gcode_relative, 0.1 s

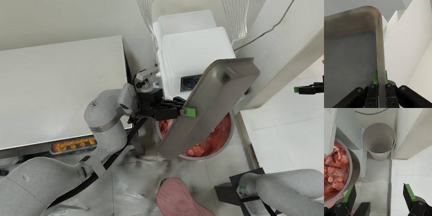R 351 -691 159, 51 1 -86, -2 -100 -2, 88. L 286 -125 402, -50 -74 45, -48 67 56, 10. Camera 126 2 866, 37 -10 -92, -26 -97 0

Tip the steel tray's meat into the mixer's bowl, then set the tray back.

T2 G91 G1 X-6.9 Y10.9 Z-0.6 A0.8 B-3.0 C0.1 S0.1
